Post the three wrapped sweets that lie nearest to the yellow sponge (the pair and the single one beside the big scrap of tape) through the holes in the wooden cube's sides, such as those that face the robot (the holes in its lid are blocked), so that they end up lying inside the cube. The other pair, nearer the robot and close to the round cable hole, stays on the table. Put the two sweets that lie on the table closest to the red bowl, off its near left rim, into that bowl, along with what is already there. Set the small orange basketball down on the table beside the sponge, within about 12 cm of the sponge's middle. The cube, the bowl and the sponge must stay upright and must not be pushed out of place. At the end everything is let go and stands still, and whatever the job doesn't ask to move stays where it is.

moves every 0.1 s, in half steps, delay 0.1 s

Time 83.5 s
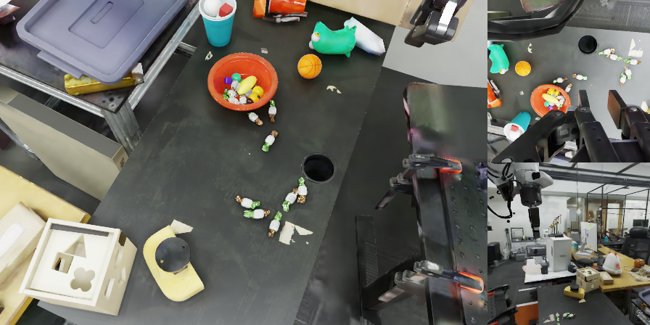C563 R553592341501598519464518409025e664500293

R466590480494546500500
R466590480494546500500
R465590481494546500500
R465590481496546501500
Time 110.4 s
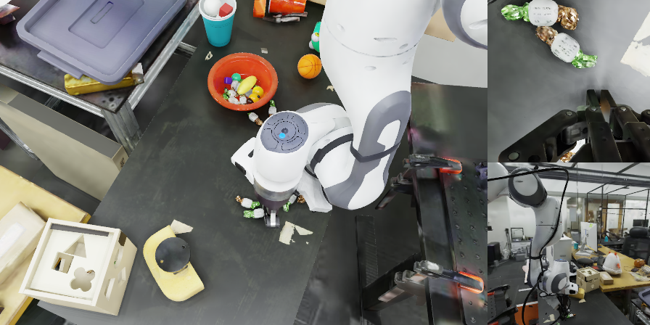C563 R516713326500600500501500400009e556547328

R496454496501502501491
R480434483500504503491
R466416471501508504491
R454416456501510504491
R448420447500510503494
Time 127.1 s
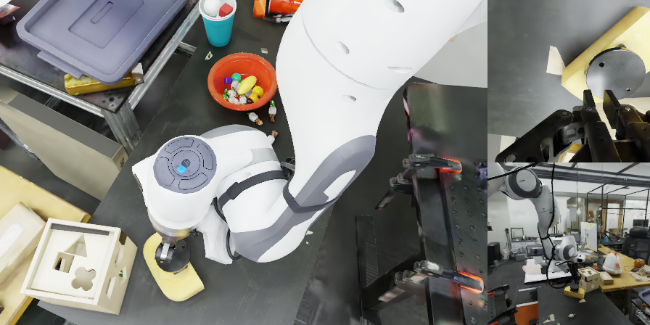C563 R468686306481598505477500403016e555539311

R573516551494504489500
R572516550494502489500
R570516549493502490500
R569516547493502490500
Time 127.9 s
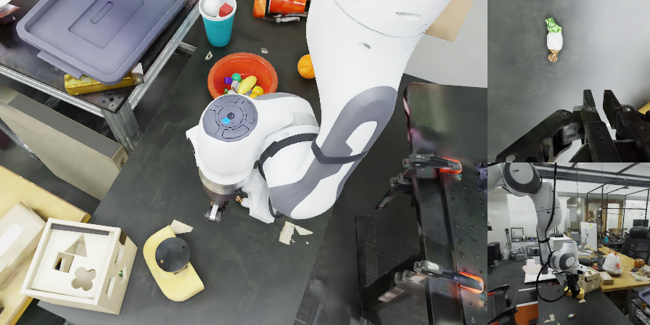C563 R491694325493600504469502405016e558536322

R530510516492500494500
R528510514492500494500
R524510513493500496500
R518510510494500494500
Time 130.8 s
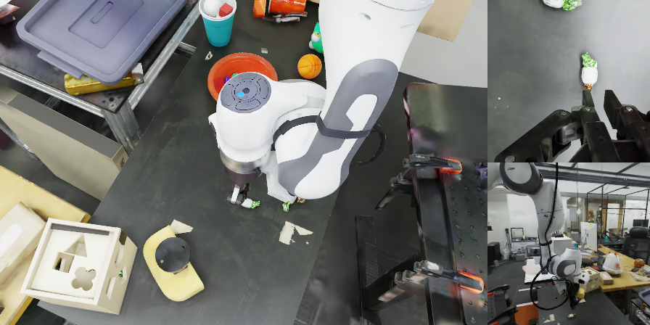C563 R502699332501600499466499406022e560538331

R545548489
R538542490
R527538493
R516532496
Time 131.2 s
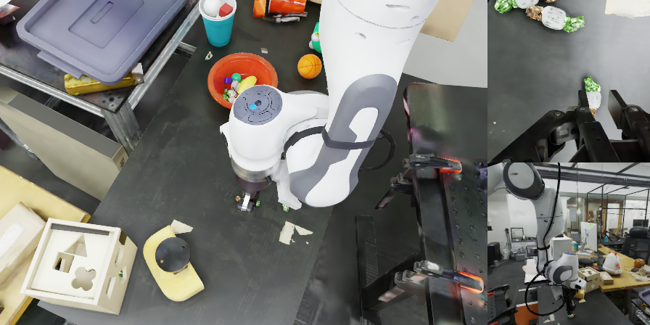C563 R508705330502600498467498406026e559542330

R508526500
R504522501
R499520504
R496520504
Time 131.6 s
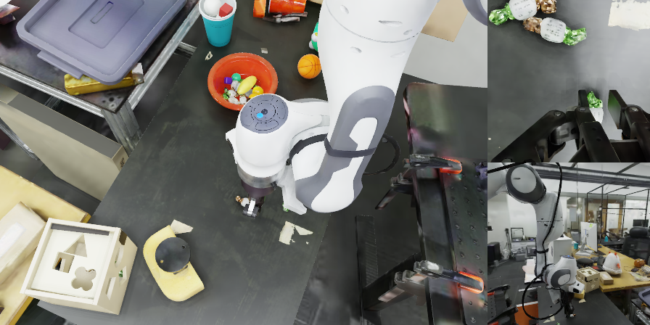C563 R510709330502600497467498406026e557545330

R494522506
R493522504
R493520504
R493514504
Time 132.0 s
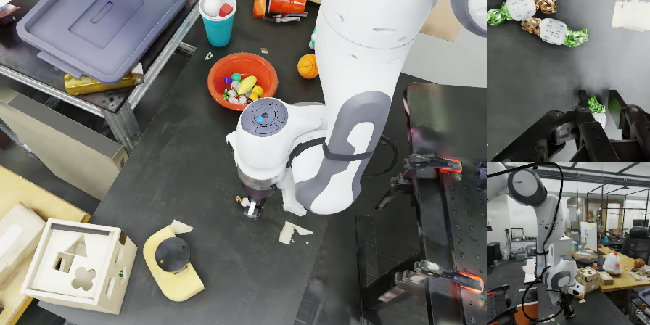C563 R510712330502600497467498405026e556547330

R493508504
R494504506504502504500
R496502504504502504500
R497502503
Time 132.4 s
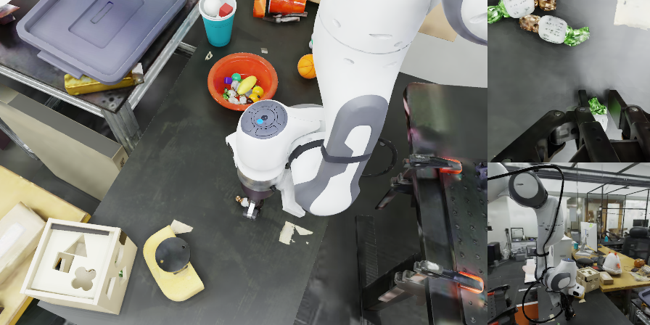C563 R509713330501600498467498406026e556548329

hold
hold
hold
hold
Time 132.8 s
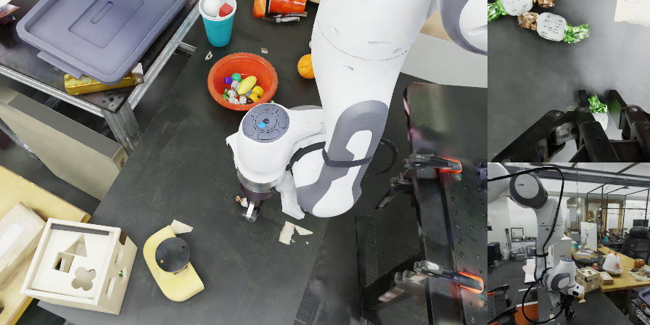C563 R509713330500600499467499406026e555549328

hold
hold
hold
R503500500499500499474
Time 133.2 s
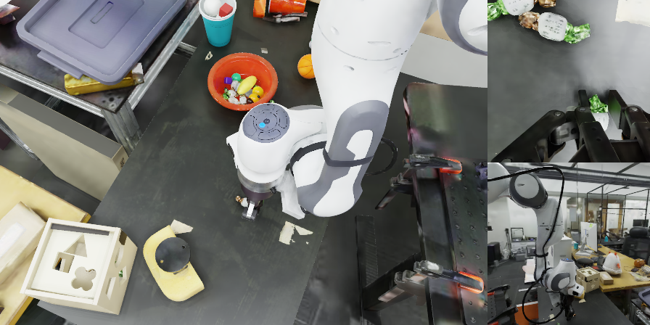C563 R509713330500600500467500406026e555549328

R503500500499500499474
R501498499499500499476
R501498496499500499487
R501498496499500499488
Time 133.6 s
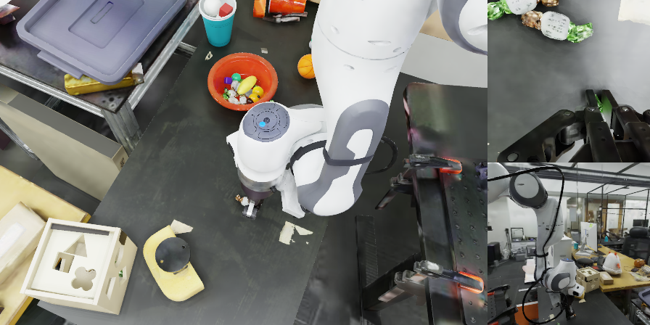C563 R509713331500600500467500406012e555548328

R501498496499500499488
R501498496
R501498496
R501498496
R501498496
R501476496
R501456499500498500490
R493430493501498501490
R487410484503496503490
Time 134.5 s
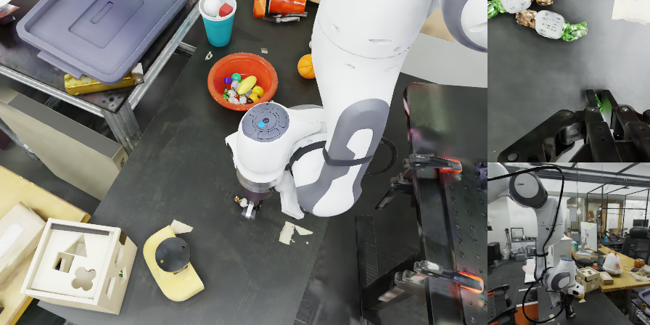C563 R508712330499600499467499406012e555547328

R478406469503494503490
R469410457504494504490
R462424447504492504490
R458436440504494504490
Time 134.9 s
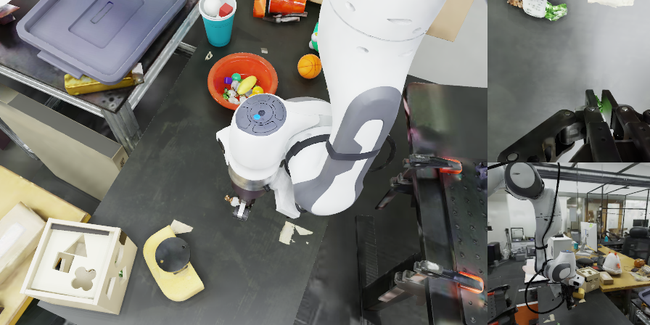C563 R502702326496600499469498405012e558540326

R455448437504494504490
R451454439504496504490
R447456440506496503490
R440458442506496503490
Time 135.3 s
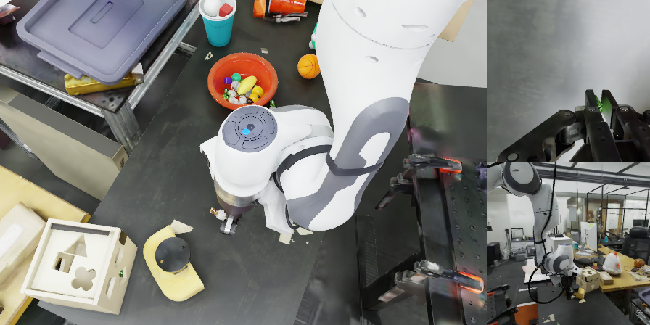C563 R495695316492600500473498404012e558536320

R435458443504498504490
R434458442504498504490
R434458442504498504490
R435458440504498504490
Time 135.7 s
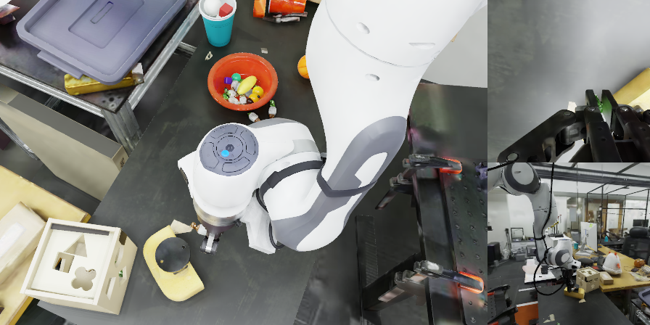C563 R486690307490599501476498403012e557535314

R433460440503498506490
R433462440503498506490
R427472446503496506490
R423484453503496506490
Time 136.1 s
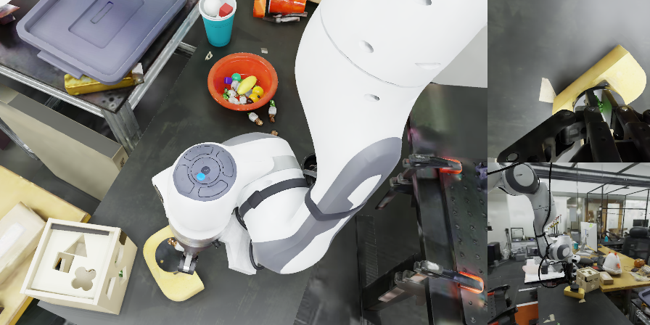C563 R477685298486599501479499402012e557535309

R439494467
R441512480
R445524487501500501490
R445530490
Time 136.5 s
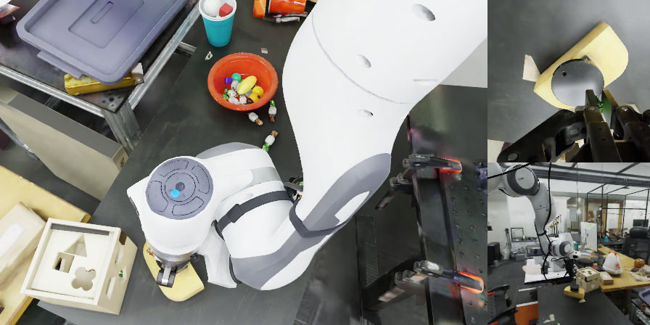C563 R468683294484599502481499402012e556536306

R451528490500500503490
R456528490
R463524491500498503490
R468522493
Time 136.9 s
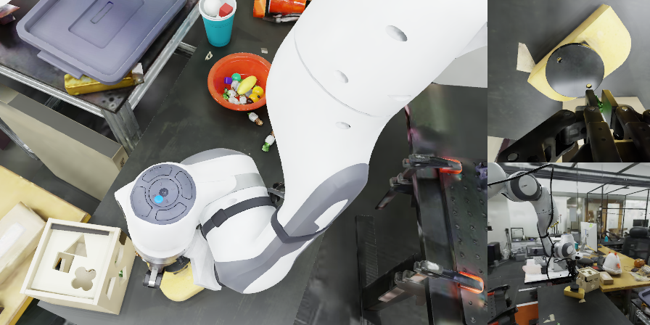C563 R463685293482598503481499402012e553541306

R469520494
R472518494
R472518494
R475516494
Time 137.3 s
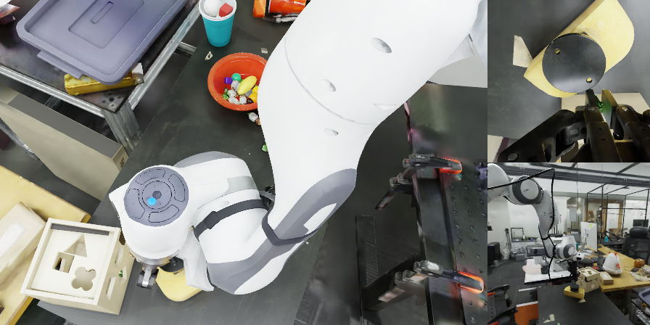C563 R460687294481598503480499402012e552544306

R479514493
R486512491
R490508490
R493506490
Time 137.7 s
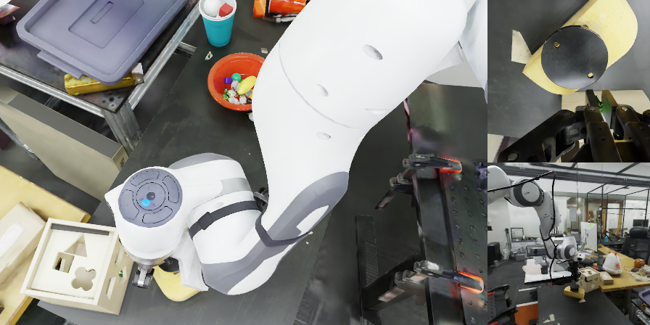C563 R458689294481598503480499402012e551546306

R493506490
R493506490
R493506493
R494504494
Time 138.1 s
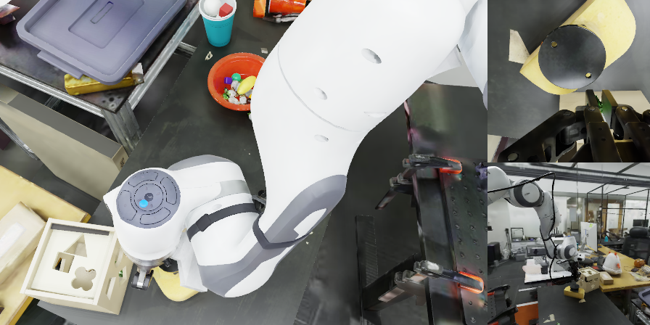C563 R458689293482598502481499402012e551547306

R497502500
R499500504
R499500507
R500500508
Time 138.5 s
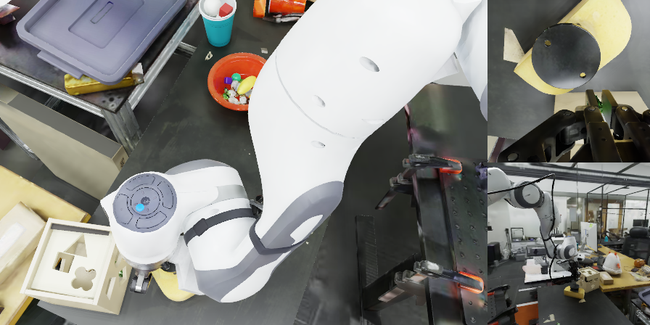C563 R457689292482598502482499402012e551548305

R501500504
hold
hold
hold
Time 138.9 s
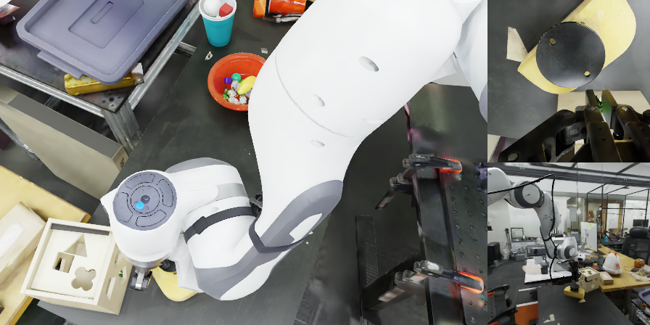C563 R457690293482598503482499402012e551548305

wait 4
R493508504500498497490
R484518507499498493490
R470520510499496496490
R456516510497496500490
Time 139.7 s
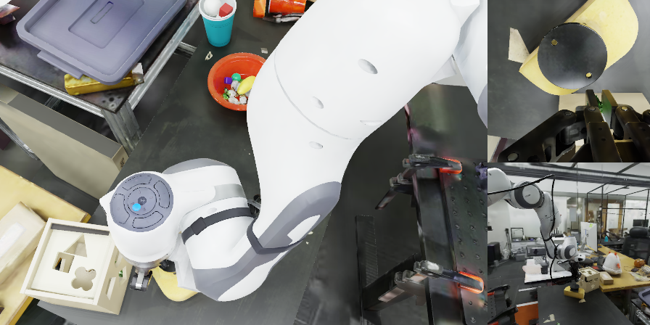C563 R457690294483599504482501402011e551549305

R462512504
R462508504497498506490
R465506501497500508490
R466502500499500510490
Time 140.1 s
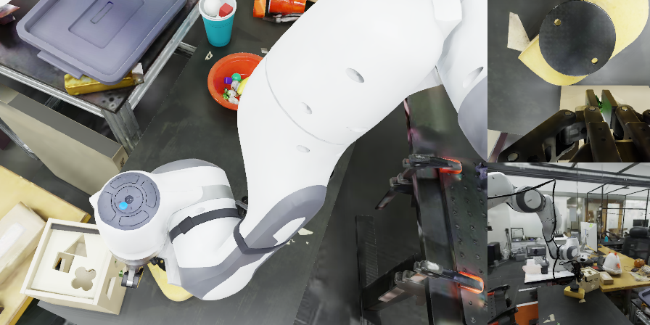C563 R452692295482598504483501401011e549552305

R470502501499500510490
R470502501500500511490
R470502504500500511490
R469502503501500513490
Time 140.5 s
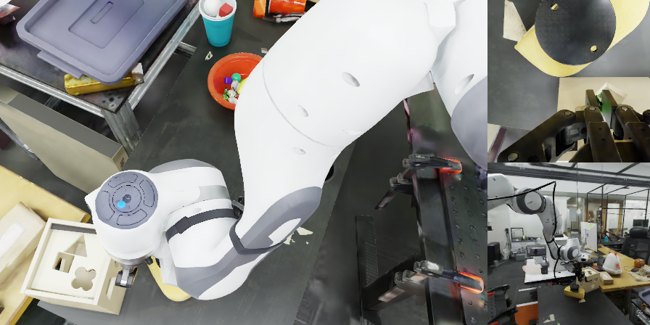C563 R449691295479598504483500401011e549554305

R469502503500500514490
R476502501501500513490
R482502501500500508490
R486502500500500506490
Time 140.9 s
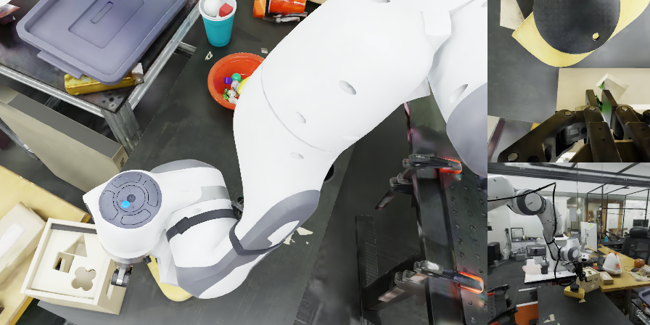C563 R446691296475597504484500401011e549555305

R489500500
R489500500
R490502499
R492502500
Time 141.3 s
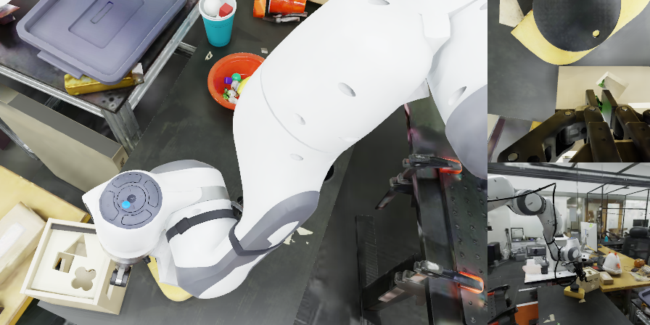C563 R446691296475597504484500401011e549555304

R494502500
R496502501
hold
hold
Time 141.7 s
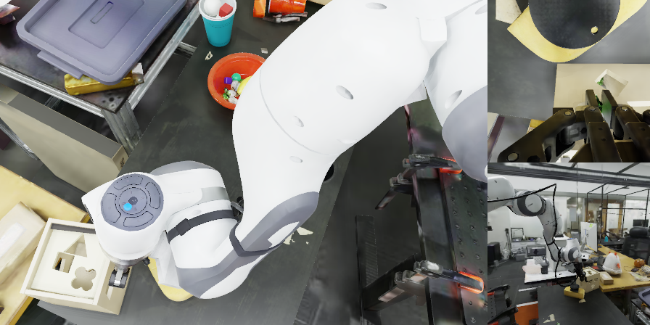C563 R445692295473596504484499401011e549556304

hold
hold
hold
hold
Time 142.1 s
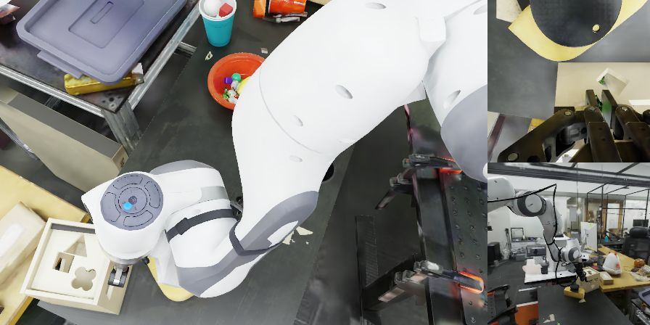C563 R445692296473596504484499401011e549556305

hold
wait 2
R500502500500500503490
R496504501500500506490
R497504503
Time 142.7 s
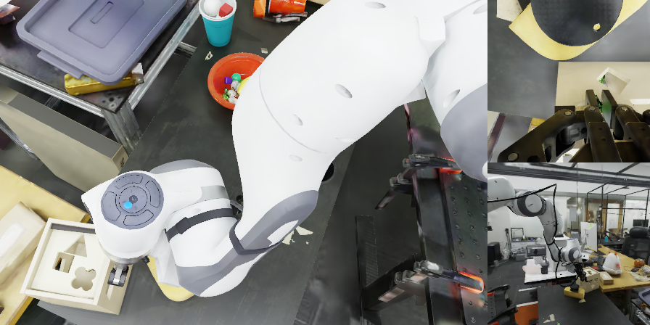C563 R444692296472596504484499401011e549557305

R501504504
R503502506
R503500506
R503500506
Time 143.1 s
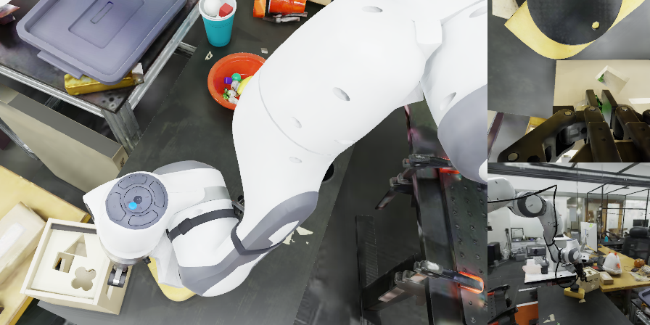C563 R444692296471596503484498401011e548557305

R503500506
R504500504
R504500501
hold
hold
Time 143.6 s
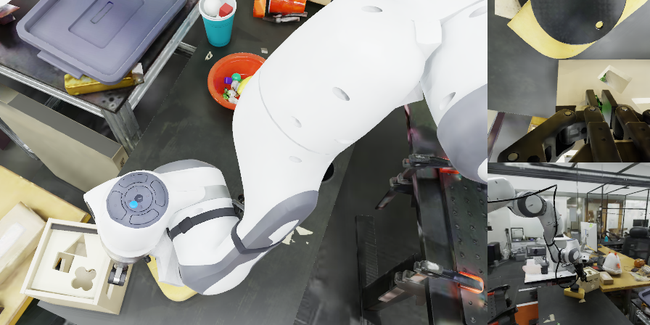C563 R444692296471596504483499401011e548557305

hold
hold
hold
hold
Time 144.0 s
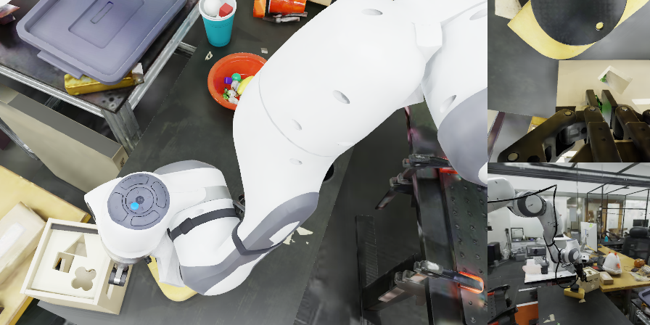C563 R444692296471595504484499401011e548557304

hold
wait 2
R501496501500500500514
R500496500500500500508
R501498501500500500508
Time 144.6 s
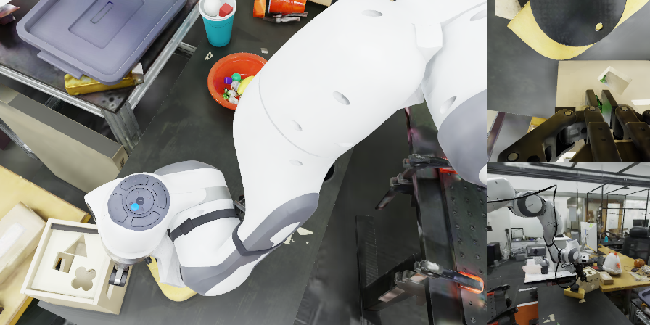C563 R444693296471595504484499401015e548557304

R501498501
R500496503
hold
hold
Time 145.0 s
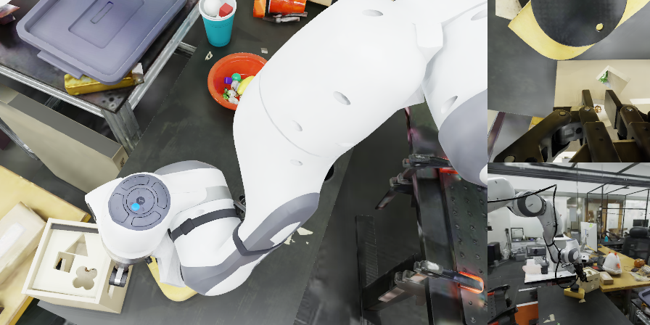C563 R444692296470595504484499401019e548557304

hold
hold
hold
R520490497501504499500
R537476495500508497500
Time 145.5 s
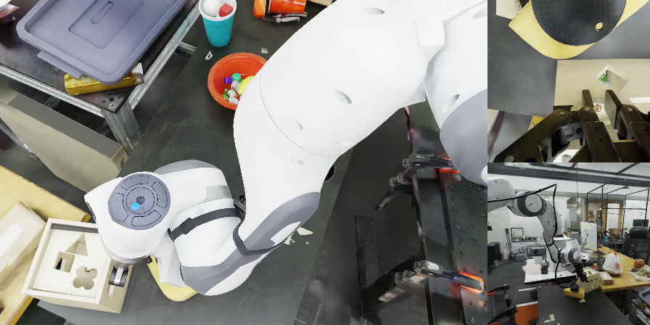C563 R444692296470595504483499401019e549556304

R559466503500512497500
R576456512500514494500
R583462533500516494500
R583470550499516493500
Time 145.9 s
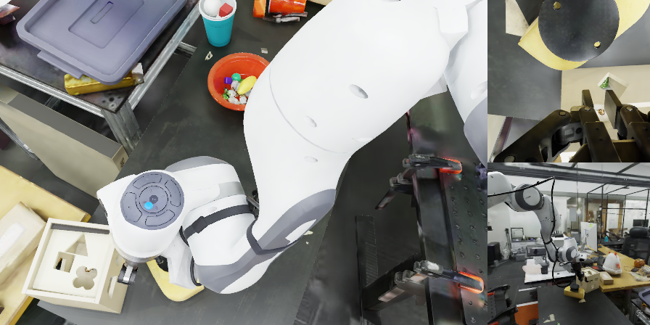C563 R451689297472596506478499402019e550550303

R576482566497516494500
R569494573497516494500
R562502577496516496500
R555506575496516496500
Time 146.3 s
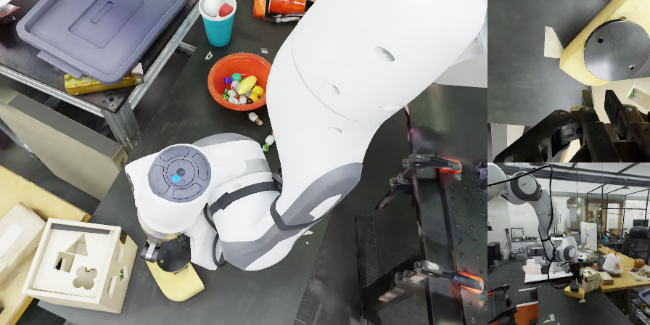C563 R461686307475597508470501405019e553542305

R550506574496514496500
R548506574496514496500
R545506574496514496500
R542506574494514497500
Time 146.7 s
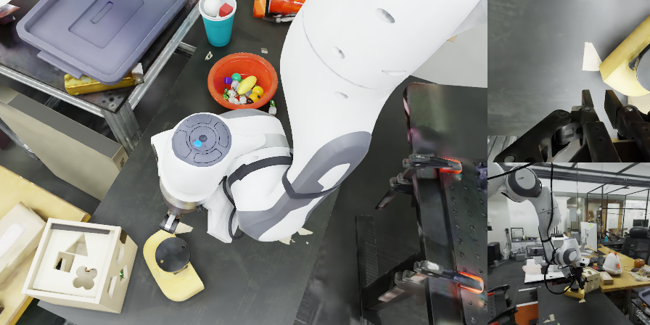C563 R470688320478597510462501407019e554539311

R542506574494512497500
R542506574494512497500
R542506574494510497500
R540506572494510497500
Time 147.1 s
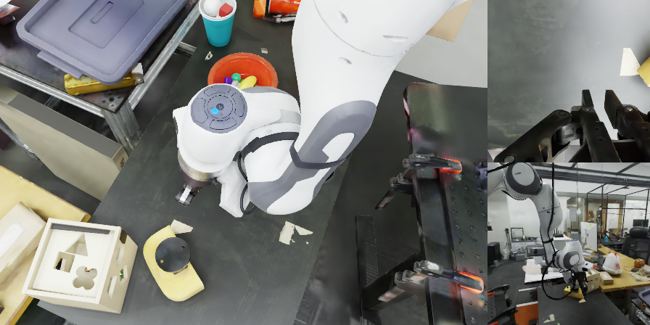C563 R477689333481598510454501411019e556538317

R539506571494508497500
R538508570494508497500
R538508570494508497500
R536508568494508497500
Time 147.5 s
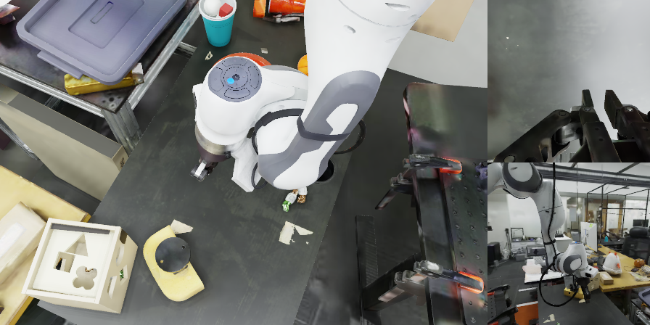C563 R485691346484598511447501415019e558538324

R536506568493508499500
R533506568493508499500
R533506568493510499500
R533506571493510499500
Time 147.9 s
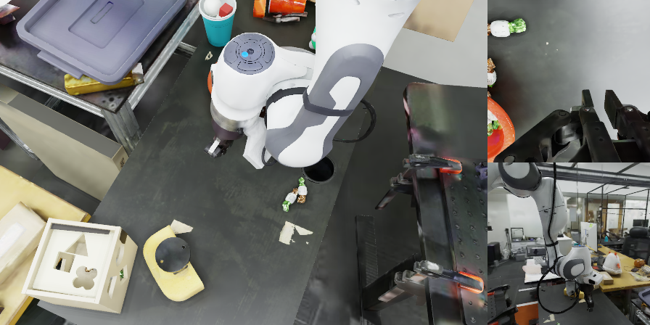C563 R492692358487598511441501419019e561538330

R535506570492510497500
R535506570492510497500
R535506570493510496500
R533506568493510496500
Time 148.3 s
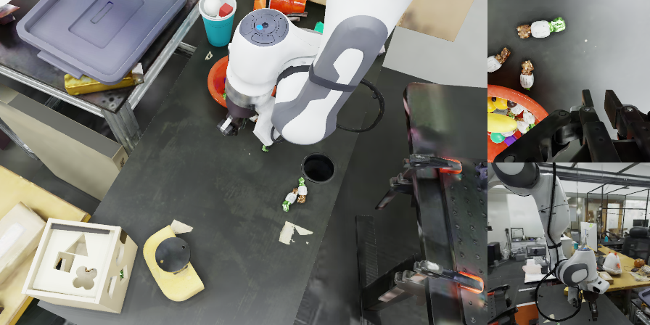C563 R499693370489599511435501424019e564538337

R519506545493506496500
R514506540492506497500
R508506534492504497500
R507506535492504497500
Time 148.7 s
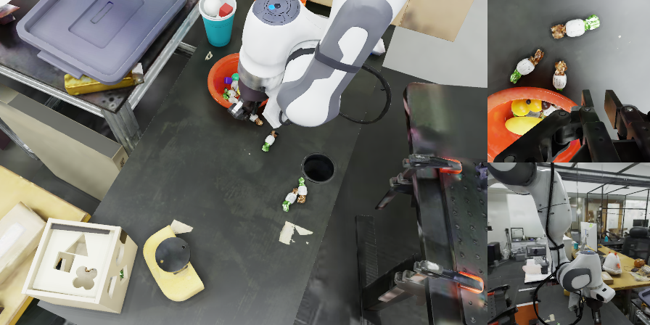C563 R505693379491599510430501429019e567538343

R501504533494502497500
R498504530494502497500
R493506524
R491506520494500497500
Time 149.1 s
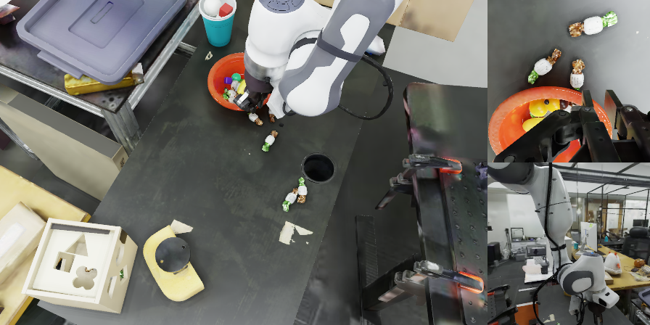C563 R508693384492599510427501432019e569538346

R490506518493498499500
R490508518494498500500
R491508520494498500500
R493508518
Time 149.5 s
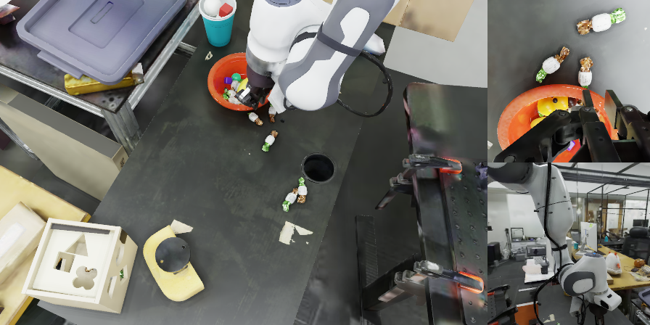C563 R510693387493599509426501433019e570538347

R487508513494498500500
R484508507494496500500
R480508503494496500500
R480510500494496500500
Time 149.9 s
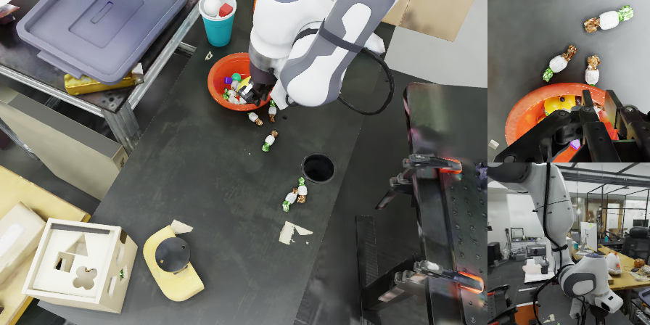C563 R511693388493599509425501434019e571538348

R482510501494496500500
R480510503496496499500
R483510506
R487510504
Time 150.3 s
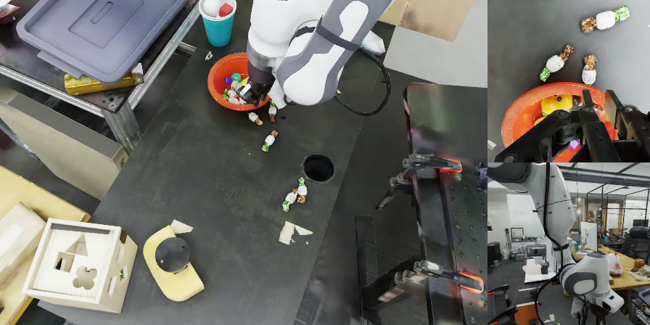C563 R510693388493599508425500433019e571538348

R493512501
R497510500
R500506500
hold
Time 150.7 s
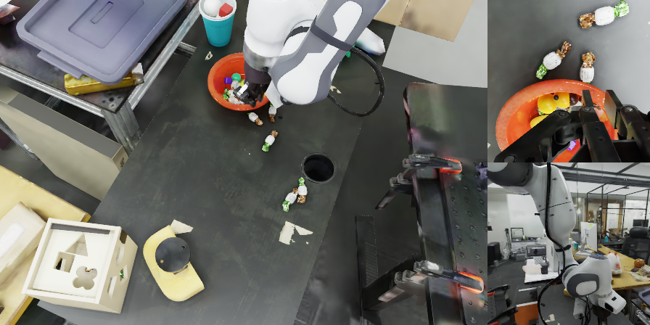C563 R509695388493600507426500433019e571540349

R500496500
R500494500
R500494500
R501494499
R501496499
R501496499
R501496499
R501496499
R511508489500500500507
R520520478500500500507
R527538471500500500505
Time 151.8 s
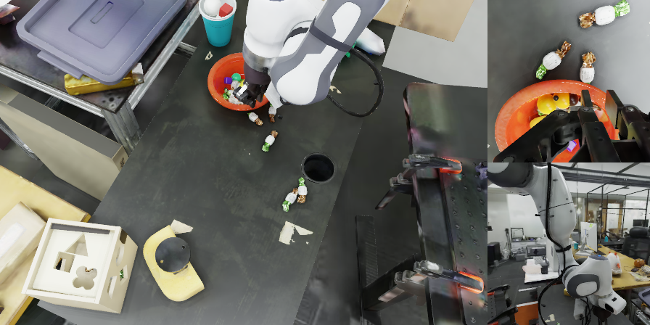C563 R509695388494600507426500433023e570541349

R529552466
R520564478
R511566489
R504554499
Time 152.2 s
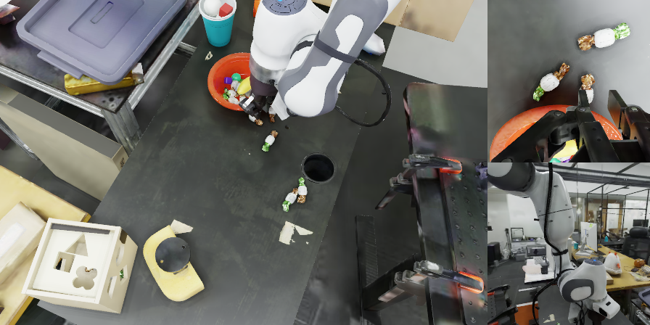C563 R512701384494600505427499432026e569543350

R497548508
R490544513
R489542514
R489538514
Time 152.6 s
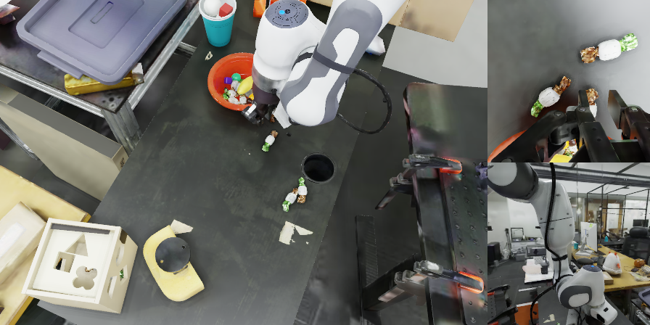C563 R513706383494600505427499432026e568547350

R490536513
R491536511
R491534511
R491536511
